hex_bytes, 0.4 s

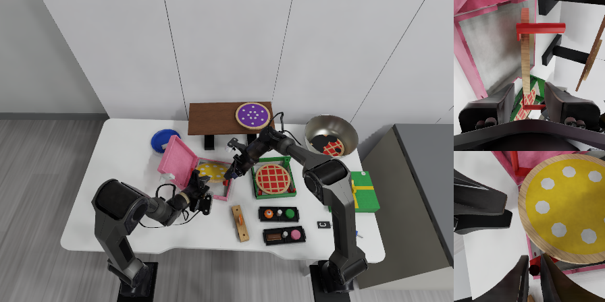R 5 867 458, -66 72 -20, 34 52 78, 9. L -71 880 432, 50 49 71, 12 -85 51, 35. Camera 982, 0 84 55, 100 0 0

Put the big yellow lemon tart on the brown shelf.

800800800800800800F9483B7F28FD7F77F87EAA42
